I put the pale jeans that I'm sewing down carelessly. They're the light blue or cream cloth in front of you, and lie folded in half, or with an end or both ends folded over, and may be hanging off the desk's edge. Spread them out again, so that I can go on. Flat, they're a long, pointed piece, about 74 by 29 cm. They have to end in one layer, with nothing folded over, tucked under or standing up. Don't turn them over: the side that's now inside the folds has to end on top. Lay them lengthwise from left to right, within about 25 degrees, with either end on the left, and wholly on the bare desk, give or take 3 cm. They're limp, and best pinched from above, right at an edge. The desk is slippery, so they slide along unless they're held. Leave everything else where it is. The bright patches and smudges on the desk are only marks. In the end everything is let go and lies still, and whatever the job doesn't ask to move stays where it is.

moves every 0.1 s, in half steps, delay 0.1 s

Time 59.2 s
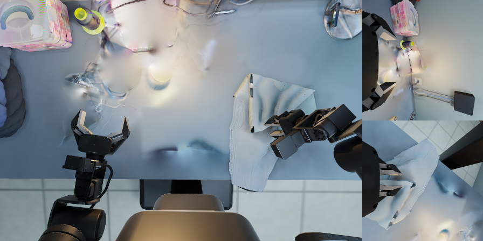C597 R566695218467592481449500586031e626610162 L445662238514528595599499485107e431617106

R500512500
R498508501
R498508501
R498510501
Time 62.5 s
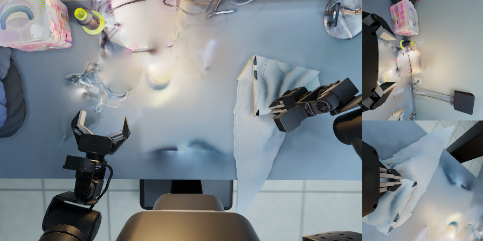C597 R569699235467593481450500587010e621621172 L445662238515528595599499485107e419615109

R494496551500512500491 Le468496512
R490496551503516501491 Le470496511
R487498550503520501491
R480498544500524500491
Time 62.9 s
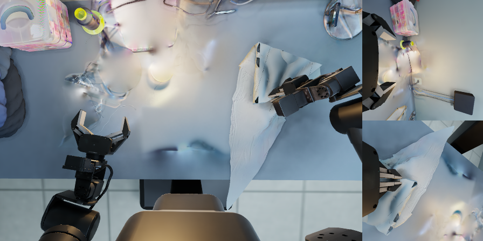C597 R568699244465592484459500591010e618627176 L445662238515528595599499485107e416614110

R474496540500526500491
R463494530503528501491 L514514502493510505489
R458496523503530501491 L531528506489522509489
R454498514501530502491 L537528510489528509481
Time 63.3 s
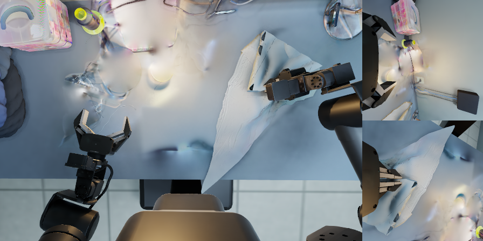C597 R563699251464593492478500598010e613632177 L447665238518533593598501480102e413615111

R452498506501530502491 L538526512490528511488
R451498498501530502491 L536526512488526512482
R451498493501530502491 L538524512488526512488
R452498491501530502491 L540524511489528509482
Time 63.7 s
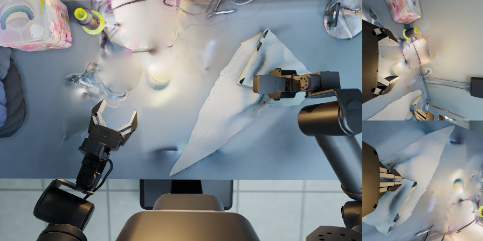C597 R555699253463593501502500600010e608638174 L454672239532544584592505462081e405619119

R451498489501530502491 L540524511489528509488
R452498486501530502491 L538526512490526511482
R454498485499530503491 L540526511490528511488
R457500486499530503491 L540526511487528510482
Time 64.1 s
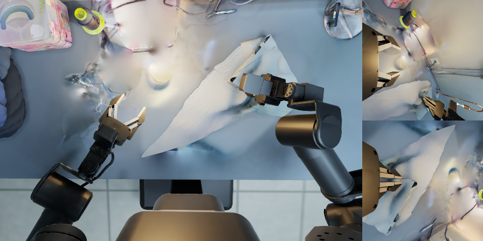C597 R546699251464593510524499597010e600644171 L462679240544555572583507444061e398625129

R459500487500530500491 L538528512487528510487
R463498486500530500491 L536526512490528511482
R464498488501528502491 L535528511490526511487
R467496490501528502491 L536530512490526511482
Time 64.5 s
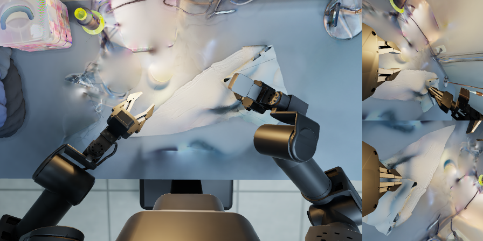C597 R540699248467593517546500589010e592650169 L470686241552565556570506429040e393632144

R471498489501530502491 L536532512488526512488
R473496492501526502491e443522486 L539536513490526511483
R478498494501520502491e445520485 L539536513491524509488
R483504490497512503491 L524528509494516507492
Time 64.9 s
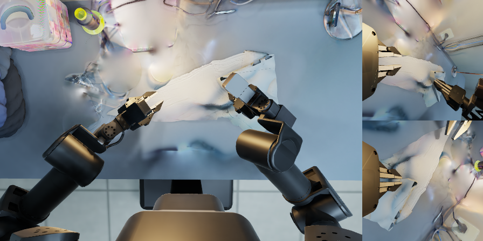C597 R535698247471592525563499578010e583654167 L478693242556573540555503417021e393639159

R490504491498506501491 L518522512496510506490
R494502496500504500491e469508485 L518522507495510504491
R494502496500504500491e463508481 L518520507497508503495
R495504493 L513518505497506503500
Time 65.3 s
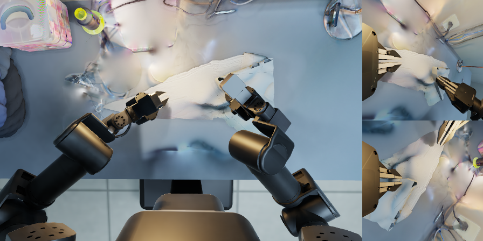C597 R534698246472592526567499575010e577655165 L482699243556576532548501412007e395642168

R498502495 L510514502497506503500
R497502497498502501491e472504486 L507510506
R497502497e466506482 L506510504501504502500
R496504495 L505510502
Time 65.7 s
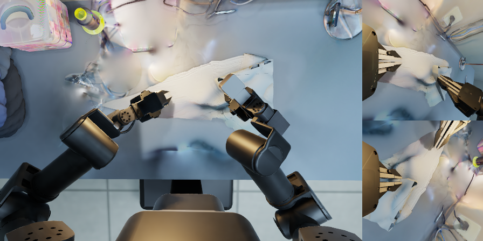C597 R533698246472592526568499574010e573656163 L484701244556578529545501411006e397644172

R501502497500502500491 L503508503498502501500
R499502498 L506508504498504501500
L504506505
Re482502493 L502502504
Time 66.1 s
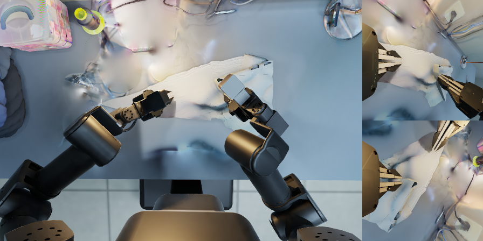C597 R533699246472592526568500573010e571656161 L486703244556578527543500410006e397644173

Re483502492
hold
hold
hold
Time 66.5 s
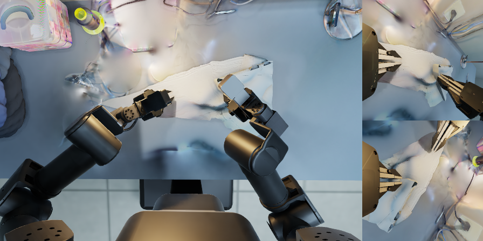C597 R533699245472592526569500573010e569657160 L486703244556578526543500410006e398644174

hold
hold
hold
hold
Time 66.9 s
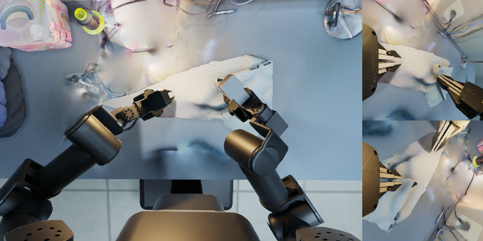C597 R533699245472592527568500573010e569657160 L486703244556578527543500410006e398644174

hold
hold
hold
hold
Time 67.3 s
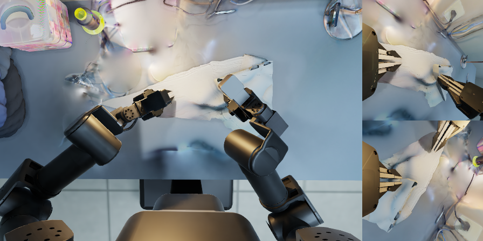C597 R533699246472592527568500573010e569657160 L486703244556578527543500409006e398644174

hold
hold
hold
L500506500
L500512500
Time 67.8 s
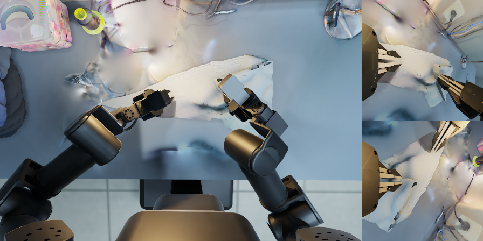C597 R533699245472592527568500573010e569657160 L486703244556578527542500409006e398644174

L497514499
L499514498
L499516498
L501516497
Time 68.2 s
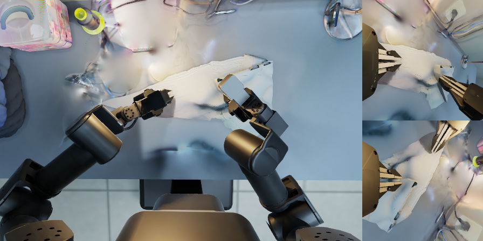C597 R533699245472592527568500573010e569657160 L485706245556578527542501409006e398645174

L501514497
L501514497
L501514497
L501516497
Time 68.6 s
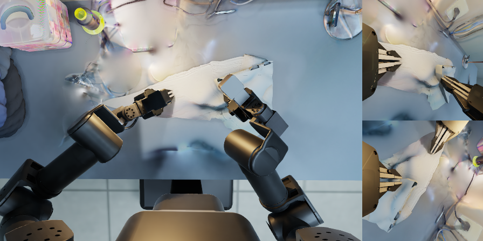C597 R533699245472592527568499573010e569657160 L486708245557578527542501409006e398645173

L500500500500500500500
L500500500
hold
hold
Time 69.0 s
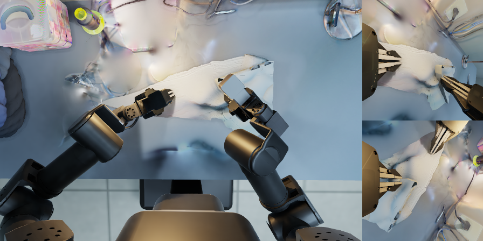C597 R533699246473592527569499573010e569657160 L486708245557578527542501409006e398645173

L500508500
L500514500
L499518498
L498516495
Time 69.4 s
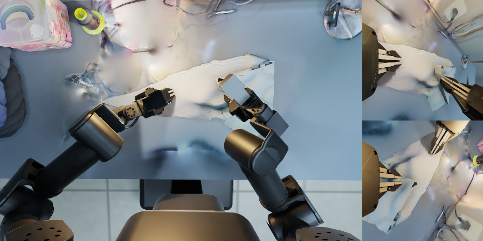C597 R533699246473592527569499573010e569657160 L487708246557577528542502409006e398645174

L497516493
L494516492
L494514492
L494514492
L496516491
L496516491
L494514492
L494514492
L494514492
L494514492
R511462500513504510491 L494514492
